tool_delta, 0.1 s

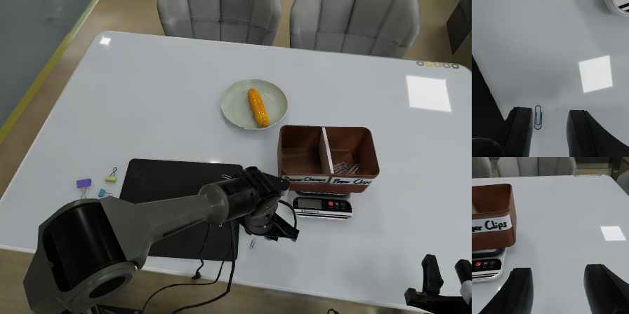R 352 556 128, 16 32 93, 99 -3 -16, 36. L 53 680 233, 10 99 5, 89 -7 -45, 23. Camera 733, 0 85 53, 100 0 0

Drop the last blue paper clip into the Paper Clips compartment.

R500500500500500500499 L480492519506489500499
